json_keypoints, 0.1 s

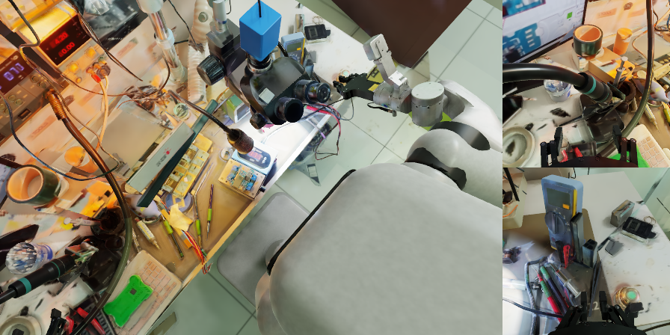R 239 -456 98, 79 -12 -60, -15 -99 0, 17. L 359 439 209, 74 -30 -60, -36 -93 2, 70. Camera 141 53 824, 17 -20 -96, -76 -65 0
{"right": {"points": [143.9, -442.3, 169.6, 241.9, -438.2, 98.2, 236.5, -474.7, 98.1]}, "left": {"points": [269.5, 474.1, 281.6, 342.5, 396.6, 210.1, 374.7, 480.7, 208.6]}}

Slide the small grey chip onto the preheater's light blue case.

{"right": {"points": [143.6, -442.4, 169.6, 241.8, -438.2, 98.2, 236.2, -475.2, 98.0]}, "left": {"points": [269.0, 466.9, 279.3, 339.4, 386.7, 208.2, 374.9, 469.4, 207.2]}}
